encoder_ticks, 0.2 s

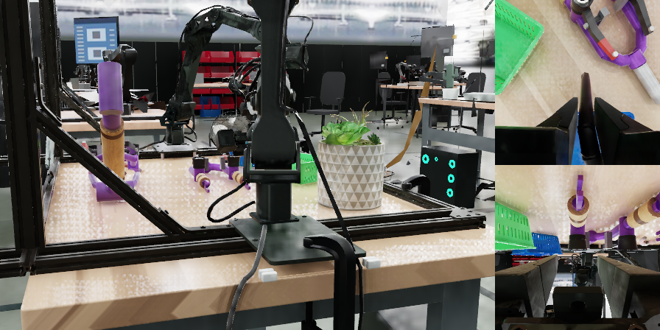R joints -20 91 30 30 -20 -11, 77 -79 86, -5 86 -51, -100 -5 0, 40. L joints 40 109 92 -74 24 75, 167 138 151, -33 -24 -91, -79 59 13, 11. Camera -283 -1223 269, 30 94 -17, 95 -30 0
1820,3082,2386,2393,1824,1920,40,2499,3288,3091,1206,2324,2901,11

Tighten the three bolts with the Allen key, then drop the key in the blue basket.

1820,3082,2386,2393,1824,1920,40,2647,3244,2979,1237,2415,2939,0
